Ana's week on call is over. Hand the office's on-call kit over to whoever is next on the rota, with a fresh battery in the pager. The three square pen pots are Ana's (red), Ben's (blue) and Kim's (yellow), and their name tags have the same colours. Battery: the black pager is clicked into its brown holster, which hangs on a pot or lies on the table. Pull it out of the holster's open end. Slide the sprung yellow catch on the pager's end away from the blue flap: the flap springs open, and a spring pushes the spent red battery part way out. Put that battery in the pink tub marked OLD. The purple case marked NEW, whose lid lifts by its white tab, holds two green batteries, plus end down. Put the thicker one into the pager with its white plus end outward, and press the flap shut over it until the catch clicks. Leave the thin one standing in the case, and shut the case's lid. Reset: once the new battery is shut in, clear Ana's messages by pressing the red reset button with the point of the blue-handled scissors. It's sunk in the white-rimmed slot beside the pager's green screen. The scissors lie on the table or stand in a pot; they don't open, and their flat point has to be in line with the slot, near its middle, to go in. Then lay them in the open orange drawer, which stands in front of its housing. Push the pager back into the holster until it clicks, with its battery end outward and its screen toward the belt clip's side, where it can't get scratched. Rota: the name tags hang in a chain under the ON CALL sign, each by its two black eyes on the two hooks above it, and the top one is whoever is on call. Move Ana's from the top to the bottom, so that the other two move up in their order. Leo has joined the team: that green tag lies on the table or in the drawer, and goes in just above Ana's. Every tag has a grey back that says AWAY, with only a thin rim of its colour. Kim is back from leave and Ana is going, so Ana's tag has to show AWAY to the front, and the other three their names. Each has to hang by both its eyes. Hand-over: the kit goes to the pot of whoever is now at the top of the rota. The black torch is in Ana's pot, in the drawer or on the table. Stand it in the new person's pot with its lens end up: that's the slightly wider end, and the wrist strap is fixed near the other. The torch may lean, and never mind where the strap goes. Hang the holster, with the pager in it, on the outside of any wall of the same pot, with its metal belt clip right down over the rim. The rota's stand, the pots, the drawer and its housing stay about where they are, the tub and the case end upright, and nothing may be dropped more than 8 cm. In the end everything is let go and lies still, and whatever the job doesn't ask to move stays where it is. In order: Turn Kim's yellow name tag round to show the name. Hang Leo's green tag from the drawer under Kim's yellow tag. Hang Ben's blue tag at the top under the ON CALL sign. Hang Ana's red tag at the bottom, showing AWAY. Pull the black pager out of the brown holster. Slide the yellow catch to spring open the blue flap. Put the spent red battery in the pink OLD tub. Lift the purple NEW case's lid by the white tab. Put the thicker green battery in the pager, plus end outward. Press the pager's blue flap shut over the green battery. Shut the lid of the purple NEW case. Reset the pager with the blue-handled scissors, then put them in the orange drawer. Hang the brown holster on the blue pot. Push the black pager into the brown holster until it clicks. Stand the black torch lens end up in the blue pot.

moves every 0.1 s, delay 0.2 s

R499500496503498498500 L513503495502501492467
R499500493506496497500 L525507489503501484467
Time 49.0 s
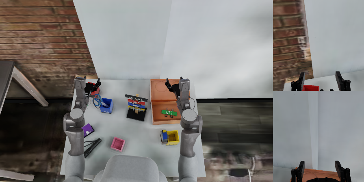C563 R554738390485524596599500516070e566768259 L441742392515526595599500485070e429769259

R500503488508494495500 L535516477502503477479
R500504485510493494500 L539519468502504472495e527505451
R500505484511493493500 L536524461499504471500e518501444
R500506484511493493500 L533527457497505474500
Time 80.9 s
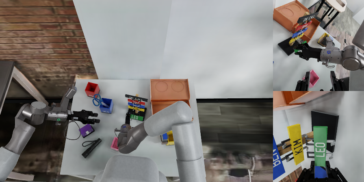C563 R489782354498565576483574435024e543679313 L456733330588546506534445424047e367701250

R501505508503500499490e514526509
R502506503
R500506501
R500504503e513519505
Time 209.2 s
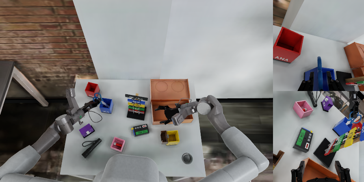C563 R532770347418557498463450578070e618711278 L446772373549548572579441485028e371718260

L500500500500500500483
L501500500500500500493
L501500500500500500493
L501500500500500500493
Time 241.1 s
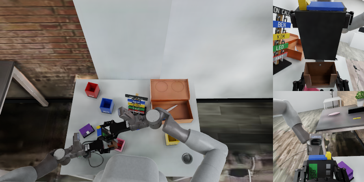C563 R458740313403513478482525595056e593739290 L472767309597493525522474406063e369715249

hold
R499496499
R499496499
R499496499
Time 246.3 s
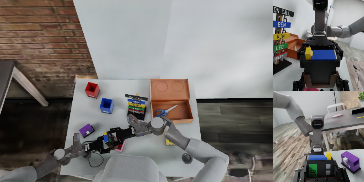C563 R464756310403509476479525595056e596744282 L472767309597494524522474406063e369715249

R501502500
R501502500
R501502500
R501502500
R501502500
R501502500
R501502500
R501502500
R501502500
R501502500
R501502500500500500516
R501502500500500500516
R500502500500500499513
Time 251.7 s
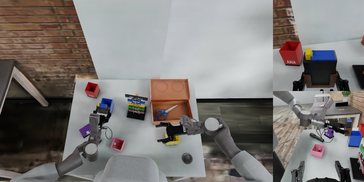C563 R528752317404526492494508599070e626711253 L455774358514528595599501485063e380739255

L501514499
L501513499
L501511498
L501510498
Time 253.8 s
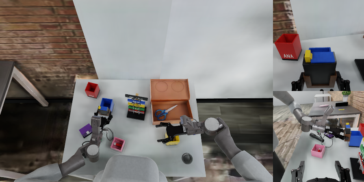C563 R528752317404526492494508599070e626711253 L455783358514528595599501485069e382742254

L500503499
L499503499
L499502499
L499502499
L499502499
L499502499
L500502499
L500502499
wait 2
L499498493
L498496486
L497492477501502499500
L495490471502504499500
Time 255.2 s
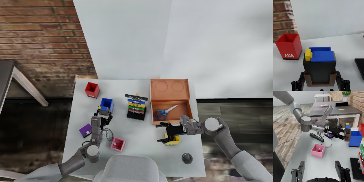C563 R528752317404526492494508599070e626711253 L455782356514528595599501485069e380739253

L489490464506514501500
L485490458510523501500
L477497454506522503500
L476501453502519504500
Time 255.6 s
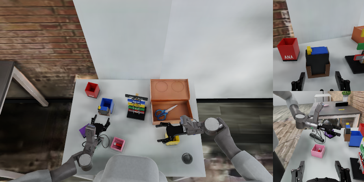C563 R528752317404526492494508599070e626711253 L451775340536516592593503463069e372722248

L477502453499515504500
L477505452497513505500
L479507452495511505500
L478508453493509505500
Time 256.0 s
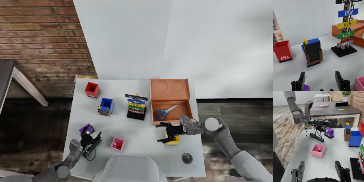C563 R528752317404526492494508599070e626711253 L443774322554518582582507444069e367699247

L478511453491507505500
L477514453490506505500
L479519460491504506500
L480523467492503507500
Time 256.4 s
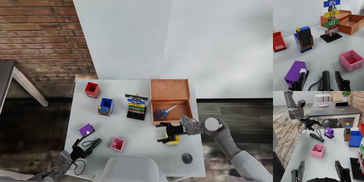C563 R528752317404526492494508599070e626711253 L436777306561528574576505436069e368687249

L487520481496501505500
L492517493499501503500
L498510499
L499504500
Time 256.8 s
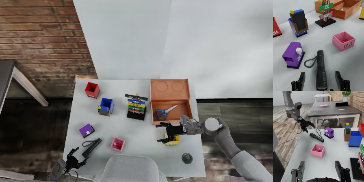C563 R528752317404526492494508599070e626711253 L430785297560537571574507433069e368684250

hold
hold
L504509502500500500483
L507515504500500500483
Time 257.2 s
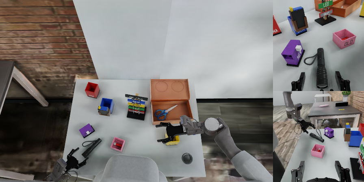C563 R528752317404526492494508599070e626711253 L430785297560537571574507433069e368687249

L505511504500500500488
L503509504
L503510504
L503510504
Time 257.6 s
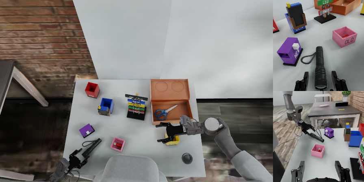C563 R528752317404526492494508599070e626711253 L432790299560538570574507433052e367691248

L502506503
L501505502
L502505502
L502507503
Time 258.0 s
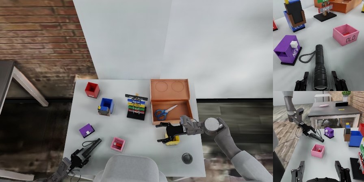C563 R528752317404526492494508599070e626711253 L433793300560537571574507433052e367695247

L502507503
L501506503
L501503502
hold
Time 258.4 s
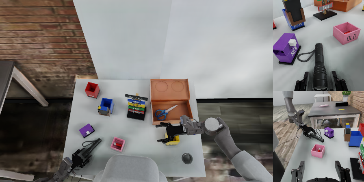C563 R528752317404526492494508599070e626711253 L434796300560537571574507433052e367697247

hold
hold
L500500501500500500460
L500500500500500500460
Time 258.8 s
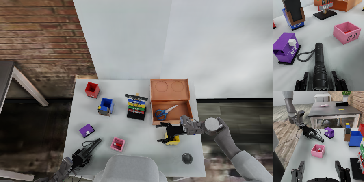C563 R528752317404526492494508599070e626711253 L434796301560537571574507433052e367698247

L500500500500500500460
L500500500500500500468
L500500500500500500468
L500500500500500500468
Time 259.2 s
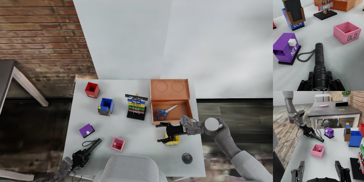C563 R528752317404526492494508599070e626711253 L434796301560537571574507433032e367696247

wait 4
L500491500
L500482500
L500473501503502502490
L501470501507503505490
L502476503514506510490
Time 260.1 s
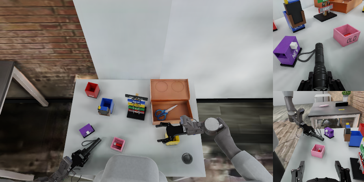C563 R528752317404526492494508599070e626711253 L434789301561537571572512432032e367692248

L503483504520509515490
L502485509522509516490
L503485513523509516490
L504484516523510515490
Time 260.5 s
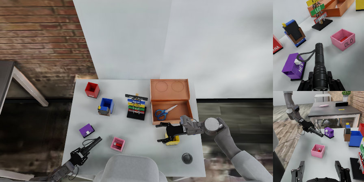C563 R528752317404526492494508599070e626711253 L435782302563531572559541431032e368688248

L505482519523510515490
L506480523524510515490
L507479525524511515490
L508477528524511515490
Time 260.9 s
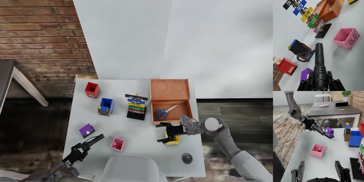C563 R528752317404526492494508599070e626711253 L438775310569521569532577445032e368689247

L508476530524511515490
L510476533524513515490
L510476535523513515490
L510474538523513515490
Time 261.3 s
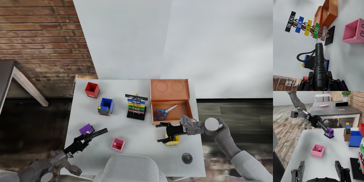C563 R528752317404526492494508599070e626711253 L441768320576516563508594467032e367690247

L510473539523513515490
L511471541522514515490
L511471543522515515490
L511471545521516516490
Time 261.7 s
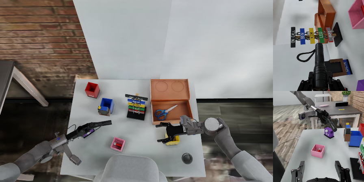C563 R528752317404526492494508599070e626711253 L446758336585518549478598502032e367698248

L511471547520515516490
L511470548519516516490
L511471548518516517490
L510472548516516517490
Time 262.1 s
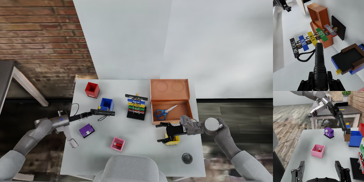C563 R528752317404526492494508599070e626711253 L450752350589529534460587530032e370711256

L511473546514517518490
L509478542511516520490
L508482537508516522490
L504491528505515524490
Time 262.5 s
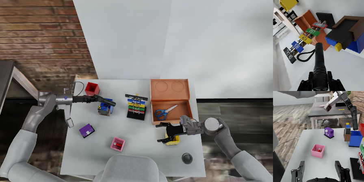C563 R528752317404526492494508599070e626711253 L453746368582554518447561558032e380717281

L500498521503514525490
L496505512500511524490e521451531
L495509505499509523490e519455522
L492509501499506518490
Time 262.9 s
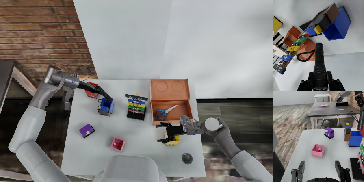C563 R528752317404526492494508599070e626711253 L453748375561579505442541570032e389704297

L495506500500504512490
L497503500500501505490
hold
Le500494500
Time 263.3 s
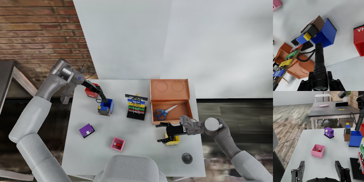C563 R528752317404526492494508599070e626711253 L451750376549587503440532573032e393696301

Le500494500
hold
hold
hold
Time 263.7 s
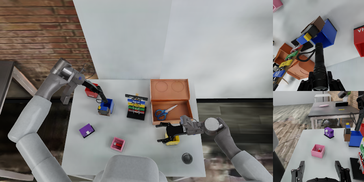C563 R528752317404526492494508599070e626711253 L451750375549587502439532573032e393695301

hold
L501510498
L502521497500501500490
L503528495
L504528495499502499490e499503500
L504527495e500500500
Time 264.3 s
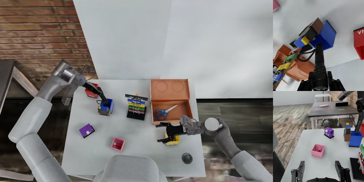C563 R528752317404526492494508599070e626711253 L452756375549587503440532573032e393697301

L499525497
L501517497
L502515496
L502513497500501499490
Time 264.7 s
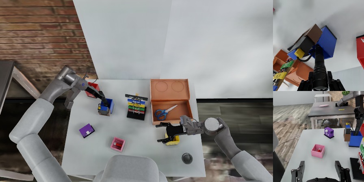C563 R528752317404526492494508599070e626711253 L453765374550587502441532574032e393699301

L502511498
L501510499e501497501
L501507499e501495501
L498507499
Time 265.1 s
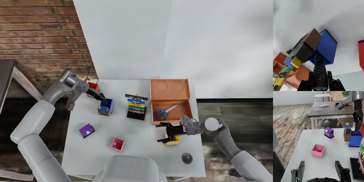C563 R528752317404526492494508599070e626711253 L454770373551586501442533574032e392700301

L500507500
L501508499
L501507499
L501503499
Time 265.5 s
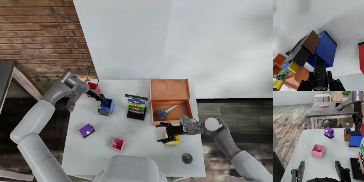C563 R528752317404526492494508599070e626711253 L453772373551586502442533575032e393700301

hold
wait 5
L501501500500500500528
L501501500500500500528
L500501500500500500524
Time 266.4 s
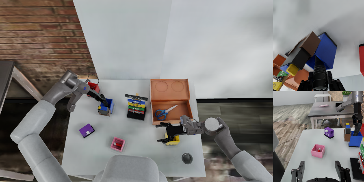C563 R528752317404526492494508599070e626711253 L454773373551586501442533575035e393700301

L500500500500500500507
hold
hold
hold
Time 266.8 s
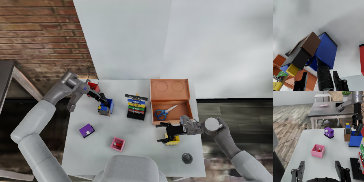C563 R528752317404526492494508599070e626711253 L454773373551586501442533575059e393700301

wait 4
L494491500
L489482500
L485477501
L485477501
L479481496500500497500
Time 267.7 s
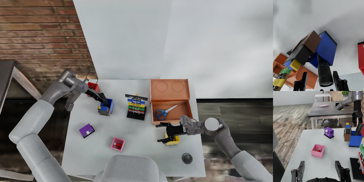C563 R528752317404526492494508599070e626711253 L451767373551586501443533575059e391698300

L476485493500500495500
L476491494500499495500e488491487
L482494495500499495500e491492489
L483497495500499496500
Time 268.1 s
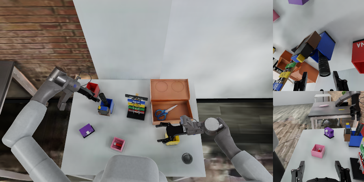C563 R528752317404526492494508599070e626711253 L443761370557582500446538575059e387695296

L485498495500499496500
L489499495500499497500
L490500496500499497500
L492500496
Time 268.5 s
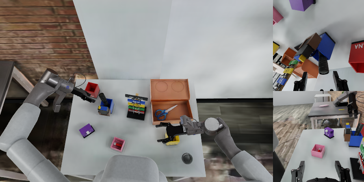C563 R528752317404526492494508599070e626711253 L439760369561579501447540575059e385694293

L492500496500500498500
L492500496500500497500
L492500497e498494497
L495501498e500493499
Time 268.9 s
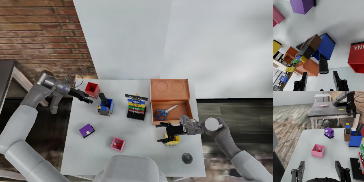C563 R528752317404526492494508599070e626711253 L436759367564577501449542575059e383694291

L496501500
hold
hold
hold
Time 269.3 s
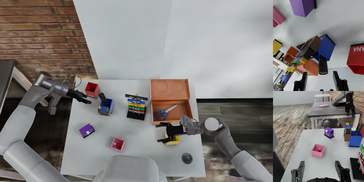C563 R528752317404526492494508599070e626711253 L435759367564576501448542574059e383693291

hold
hold
hold
hold
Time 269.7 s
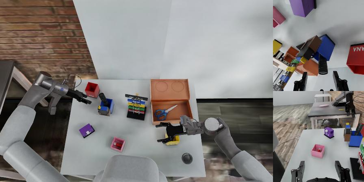C563 R528752317404526492494508599070e626711253 L435759367564577501448542575059e383693291

hold
hold
hold
hold
